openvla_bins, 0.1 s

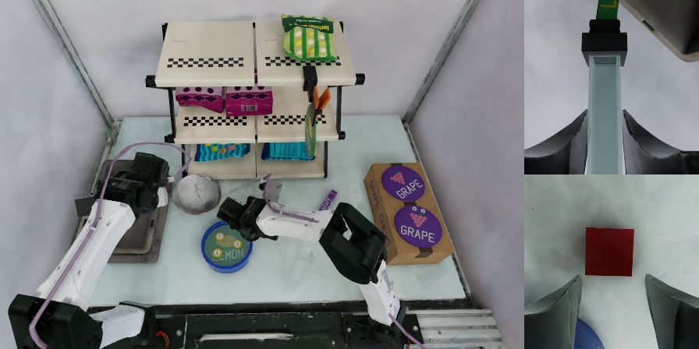R 10 149 979, 24 -12 96, 94 27 -20, 61. L -399 66 777, -69 4 73, 15 98 9, 28. Camera 925, 1 -56 -83

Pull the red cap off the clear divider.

128 128 122 125 128 119 135 128 124 128 116 127 130 0
